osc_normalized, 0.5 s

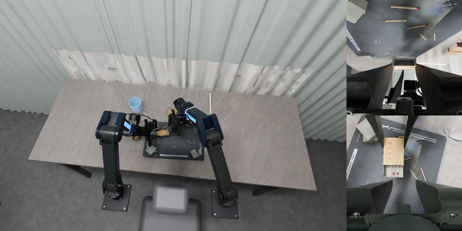R 395 35 87, -12 46 -88, 96 28 2, 41. L 355 103 85, 22 -74 -63, 96 28 0, 36. Camera -100 -21 1161, 48 3 -88, 6 -100 0

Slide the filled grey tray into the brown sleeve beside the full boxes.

[-0.031, 0.110, 0.001, -0.071, -0.018, -0.005, 0.03, 0.000, 0.000, 0.000, 0.002, -0.001, 0.005, 0.38]
